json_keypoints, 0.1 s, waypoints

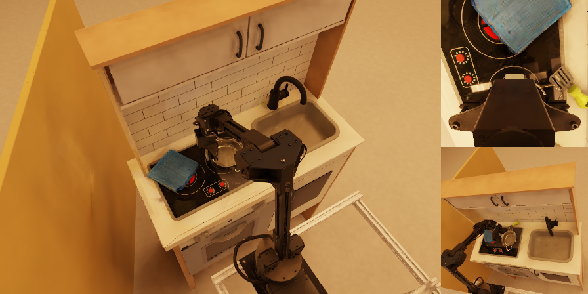R 323 -3 127, -1 0 -100, 99 -17 -1, 24. Camera -103 195 844, 49 -26 -83, -47 -88 0
{"arm": {"points": [324.0, -3.0, 246.9, 301.5, 0.8, 127.0, 345.1, -6.7, 126.7]}}

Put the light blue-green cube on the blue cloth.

{"arm": {"points": [328.4, 17.6, 256.5, 313.5, 20.9, 136.3, 346.7, 13.6, 136.8]}}
